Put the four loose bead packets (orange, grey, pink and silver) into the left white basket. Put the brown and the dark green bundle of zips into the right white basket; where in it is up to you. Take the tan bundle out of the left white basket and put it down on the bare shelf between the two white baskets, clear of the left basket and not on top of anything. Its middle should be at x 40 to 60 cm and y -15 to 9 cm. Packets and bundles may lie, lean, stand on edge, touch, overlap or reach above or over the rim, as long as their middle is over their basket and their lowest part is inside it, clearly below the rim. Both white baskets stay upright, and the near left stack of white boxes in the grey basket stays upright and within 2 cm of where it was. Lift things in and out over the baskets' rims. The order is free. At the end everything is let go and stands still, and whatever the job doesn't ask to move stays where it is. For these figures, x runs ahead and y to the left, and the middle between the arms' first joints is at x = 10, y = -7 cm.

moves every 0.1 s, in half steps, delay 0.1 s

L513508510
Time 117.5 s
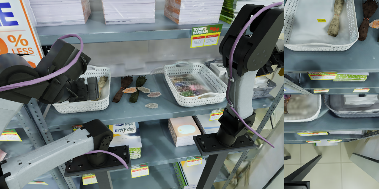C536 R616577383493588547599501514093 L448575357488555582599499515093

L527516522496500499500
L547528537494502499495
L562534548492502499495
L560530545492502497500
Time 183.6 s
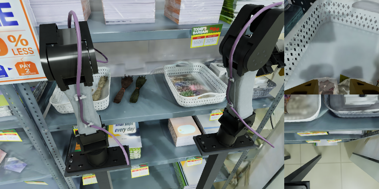C536 R616577383493588547599501514093 L423601420456553572586502551025

L500504498498500500505
hold
L500504498498500500505
hold
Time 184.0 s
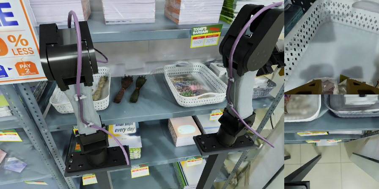C536 R616577383493588547599501514093 L423601420456553572586502551018

L500502498498500500505
L500502498498500500505
hold
L500502498498500500505
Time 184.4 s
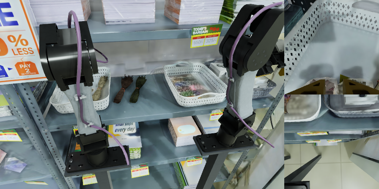C536 R616577383493588547599501514093 L423601420456553572586502551011

hold
L500502498498500500505
L500502498500500500505
hold
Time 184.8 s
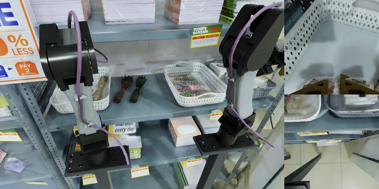C536 R616577383493588547599501514093 L423602420456554572586502551006

L500500500500500500505
hold
L500500500500500500505
hold
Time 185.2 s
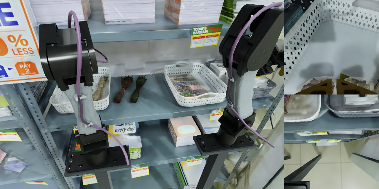C536 R616577383493588547599501514093 L423602420456554572586502551000

hold
L506506499496504499505
L513512496494510499500
L525526494486520496514
L536536491483528493511
L545546487477536492532
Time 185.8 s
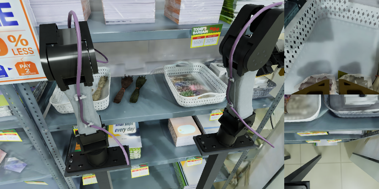C536 R616577383493588547599501514093 L424603420459555572588503548004

L549552483475542492525
L553556482473546492539
L556556480473546492527
L545546485479536493514
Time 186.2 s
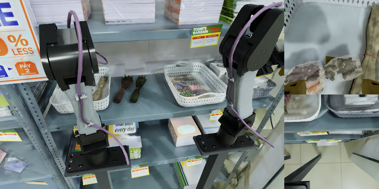C536 R616577383493588547599501514093 L431609418475565572595504530054

L543540486481534493505
L538534490483532493500
L534530489485530494500
L525518494491522495500
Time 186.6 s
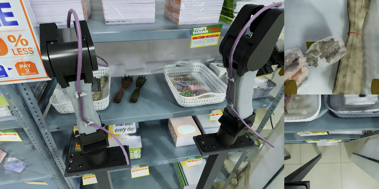C536 R616577383493588547599501514093 L436615416488572568599503514065

L520510499492520497500
L520508501494520497500
L520510501492520497500
L518504503495518495500
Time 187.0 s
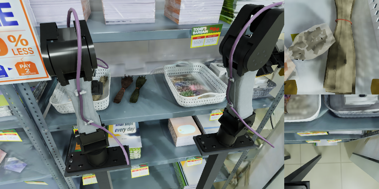C536 R616577383493588547599501514093 L439619414495576565600502505065

L516502504497518495500
L515502506497518495500
L513500506496514497500
L509496507498510498500
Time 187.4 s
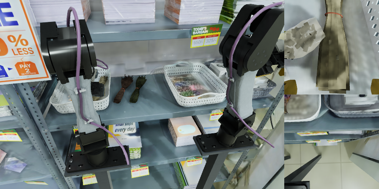C536 R616577383493588547599501514093 L441620414501578563600501498065

L507492507500506498500
L507492507
L505492507
L505490507
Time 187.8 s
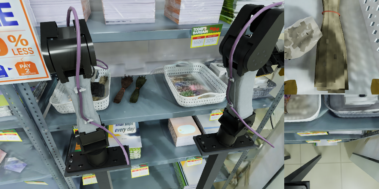C536 R616577383493588547599501514093 L442621414502578562600501496065

L505492507
L503496505
hold
hold
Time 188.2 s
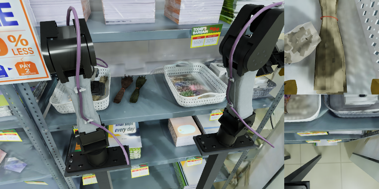C536 R616577383493588547599501514093 L442620415503578563600500495065

hold
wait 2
L497512506500496500500
L495526509502492500500
L493524509502492500500
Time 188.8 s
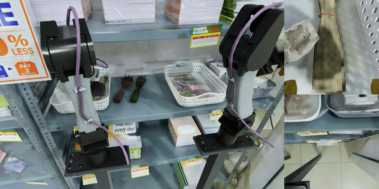C536 R616577383493588547599501514093 L442621414504579561600499495065

L490522511506490503500
L491520509508490503500
L491520505506490503500
L494524499504490503500
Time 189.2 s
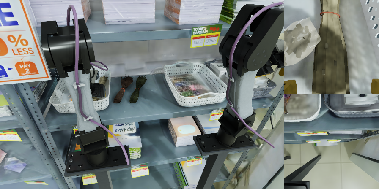C536 R616577383493588547599501514093 L442624416504579562600498496065

L494524497503492505500
L496522497503492505500
L497520495501492504500
L497514495501492504500
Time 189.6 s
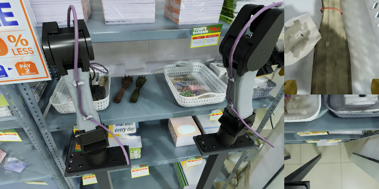C536 R616577383493588547599501514093 L442626416504578562600498497065

L497512495501492504493
L497512493501492504493
L497514493502494502486
L497514491502494502486
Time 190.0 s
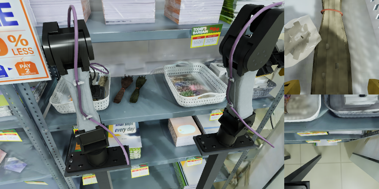C536 R616577383493588547599501514093 L441626417503578563600498497057

L497512491500494502486
L495508493500494502486
L494502501502496502486
L498500502502498502486
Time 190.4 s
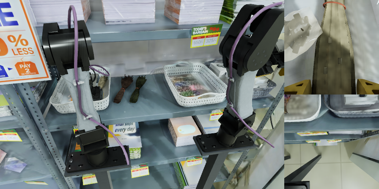C536 R616577383493588547599501514093 L441628416501578562600499499035

L500502500500500500486
L502502500500500500486
L500502498500500500486
L500502498500500500486
